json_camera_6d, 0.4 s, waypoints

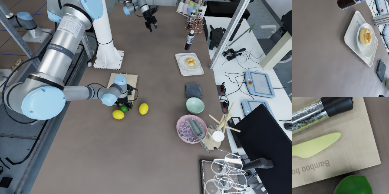R -169 85 1138, -4 62 79, 94 30 -18, 82. L 77 -628 1403, 44 85 28, 46 5 -89, 88. Camera 1017, 1 -57 -82
{"right": {"position": [-0.169, 0.085, 1.138], "rotation": [0.350, -0.727, 0.590, 0.936, 0.301, -0.185], "gripper": 0.082}, "left": {"position": [0.077, -0.628, 1.403], "rotation": [0.772, -0.518, 0.369, 0.460, 0.055, -0.886], "gripper": 0.088}}

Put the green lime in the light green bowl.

{"right": {"position": [-0.169, 0.086, 1.145], "rotation": [0.350, -0.727, 0.590, 0.936, 0.300, -0.185], "gripper": 0.040}, "left": {"position": [0.077, -0.628, 1.403], "rotation": [0.772, -0.518, 0.369, 0.460, 0.054, -0.886], "gripper": 0.087}}
